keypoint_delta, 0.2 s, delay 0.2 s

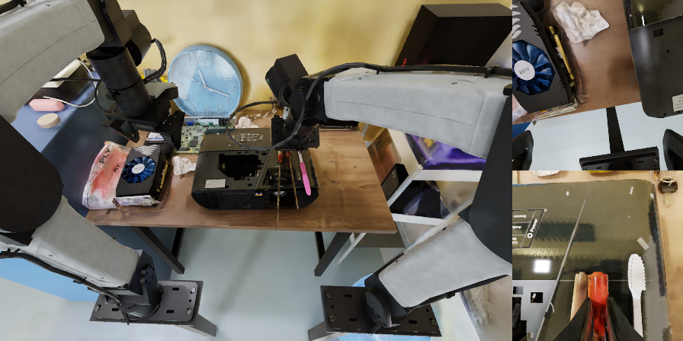R 71 408 410, -5 88 47, 100 5 2, 12. L -225 340 363, 0 100 5, 97 1 -24, 98. Camera 548, -2 78 63, 100 2 0

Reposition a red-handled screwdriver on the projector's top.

R503514497520506494496503493 L500500500505500499496500502
